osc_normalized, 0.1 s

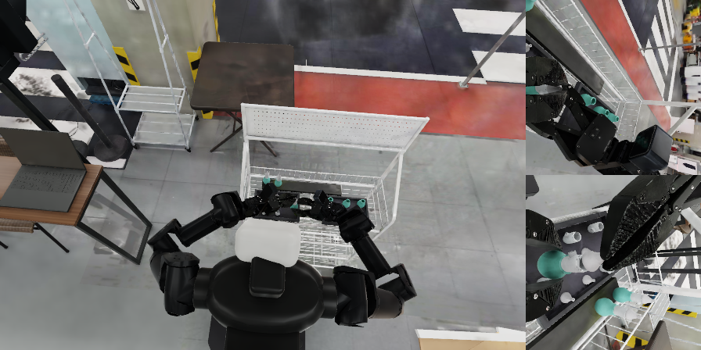R 451 -122 103, 35 73 -59, 90 -43 0, 37. L 445 -110 195, 44 -77 -45, -86 -51 3, 6. Camera -101 12 1335, 50 2 -87, 7 -100 2

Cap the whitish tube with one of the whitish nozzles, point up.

[-0.002, -0.001, -0.003, 0.000, 0.000, 0.000, 1.00, -0.004, -0.006, -0.005, 0.016, 0.011, 0.002, 1.00]
